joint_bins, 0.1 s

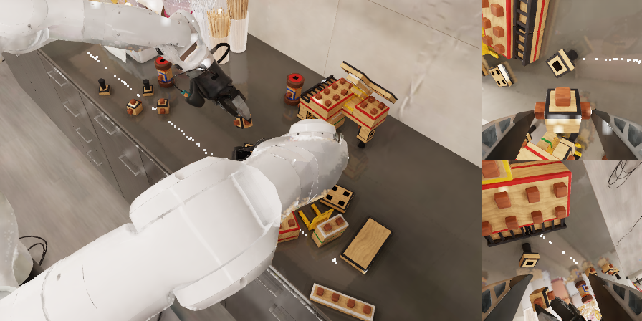R joints 38 -67 -70 -79 -61 -14 -49, 509 -70 143, 9 67 -73, -82 47 33, 54. L joints -20 -66 45 -63 18 -42 -3, 607 58 111, 29 -54 -79, 13 84 -52, 53. Camera 133 -458 807, 42 46 -78, 74 -67 0

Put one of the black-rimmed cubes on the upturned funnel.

121 135 135 128 123 137 124 183 129 134 127 120 119 128 130 42
